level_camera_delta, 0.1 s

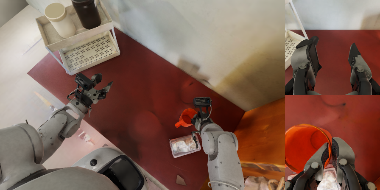R 265 821 165, -1 83 56, 100 -1 4, 5. L -163 705 304, 58 14 81, 81 1 -58, 47. Camera 966, 0 95 31, 100 0 0

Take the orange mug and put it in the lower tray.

R442485541501493502495 L544542466501518497498
